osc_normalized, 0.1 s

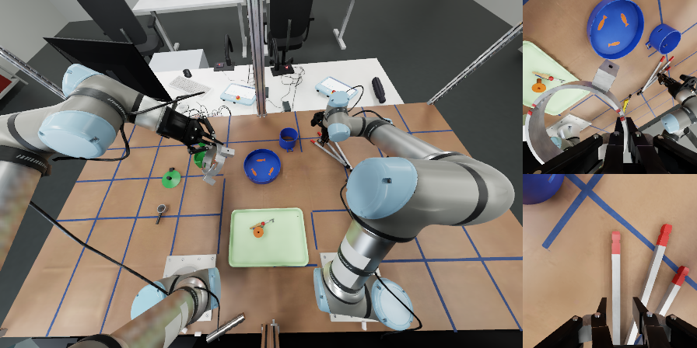R 702 -369 69, 2 -15 -99, 63 -77 12, 33. L 481 139 407, 0 -68 -73, 82 -41 39, 6. Camera 182 -19 813, 41 4 -91, -2 -100 -5

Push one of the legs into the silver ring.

[0.000, 0.000, 0.002, 0.000, 0.000, 0.000, 0.27, 0.000, 0.000, 0.000, 0.000, 0.000, 0.000, 1.00]
